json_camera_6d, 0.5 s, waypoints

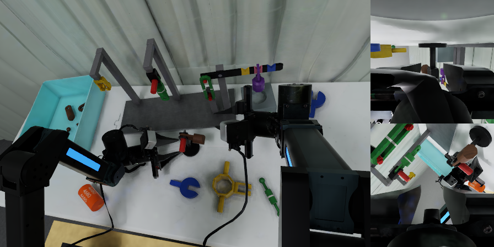R 88 -8 613, -79 -9 61, 7 97 23, 33. L -27 73 761, 98 -19 6, -20 -82 53, 41. Camera 705, -26 -49 -84
{"right": {"position": [0.088, -0.008, 0.613], "rotation": [0.613, -0.225, 0.757, 0.071, 0.970, 0.231], "gripper": 0.033}, "left": {"position": [-0.027, 0.073, 0.761], "rotation": [0.050, 0.533, 0.845, -0.198, -0.824, 0.531], "gripper": 0.041}}

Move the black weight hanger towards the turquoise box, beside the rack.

{"right": {"position": [0.088, -0.008, 0.614], "rotation": [0.613, -0.223, 0.758, 0.070, 0.971, 0.229], "gripper": 0.034}, "left": {"position": [0.005, 0.066, 0.766], "rotation": [0.050, 0.545, 0.837, -0.212, -0.814, 0.542], "gripper": 0.042}}
